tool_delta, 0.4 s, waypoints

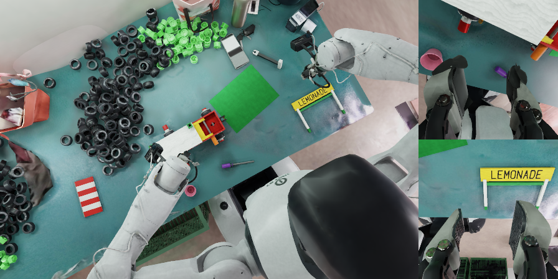R 376 1009 291, 0 100 0, 88 0 48, 50. L -104 1058 -34, 3 99 16, 54 -15 83, 39. Camera 1265, 0 100 4, 100 0 0

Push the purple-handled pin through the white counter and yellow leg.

R500500500500500500501 L395529501503486454501
